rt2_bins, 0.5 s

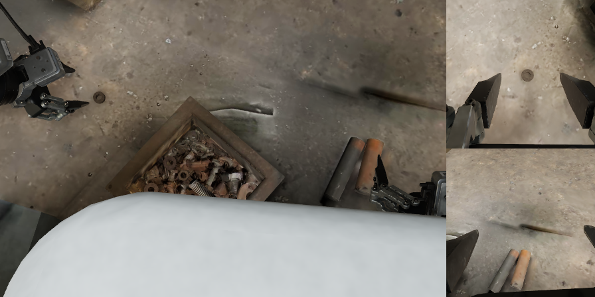R 306 -219 248, 82 10 -56, 13 -99 1, 101. L 401 283 93, 29 -49 -82, -87 -50 0, 59. Camera 83 19 1197, 21 2 -98, 9 -100 0

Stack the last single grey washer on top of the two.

0 128 128 128 128 128 128 0 128 129 128 128 128 128 104
